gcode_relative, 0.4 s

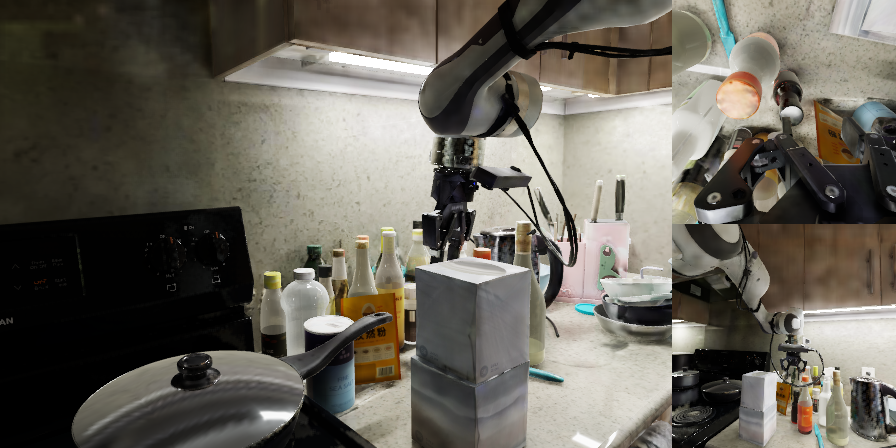R 642 -96 226, 10 4 -99, -18 98 2, 52. Camera 140 489 396, 81 -57 -13, -58 -82 -3

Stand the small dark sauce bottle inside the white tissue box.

G91 G1 X0.7 Y-0.7 Z-17.9 A-0.2 B0.9 C-0.4 S52.3
